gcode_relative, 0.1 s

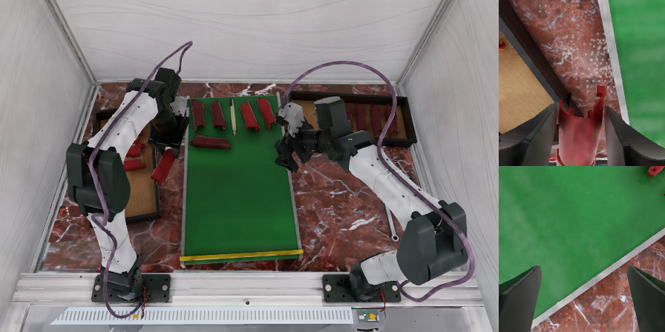R 327 -102 180, 43 67 -61, 86 -51 4, 73. L 357 221 128, 16 -4 -99, -22 -97 0, 37. Camera -182 6 952, 51 -1 -86, 0 -100 1

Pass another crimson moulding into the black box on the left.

T1 G91 G1 X4.5 Y-3.6 Z0.6 A-0.3 B0.2 C1.5 S73.5
T2 G91 G1 X-1.8 Y12.3 Z-1.0 A-0.1 B0.0 C-6.3 S15.8
